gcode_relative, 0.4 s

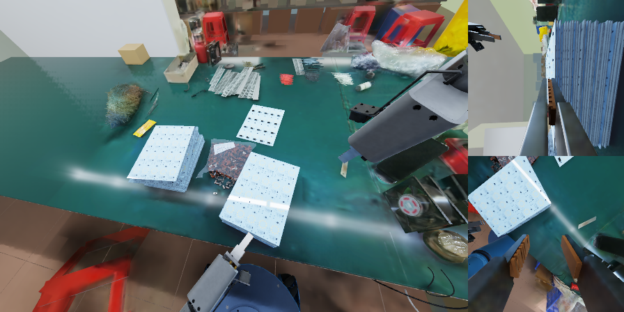R 494 -180 273, 13 12 -98, 65 -76 -1, 36. L 346 10 93, 82 -57 -5, -4 2 -100, 0. Base. Head 8 56. Camera 302 5 520, 55 13 -82, 11 -99 -8

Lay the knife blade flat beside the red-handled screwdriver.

T1 G91 G1 X0.0 Y0.0 Z0.0 A0.0 B0.0 C0.0 S36.3
T2 G91 G1 X-15.5 Y15.2 Z9.4 A0.0 B0.0 C-0.2 S0.0
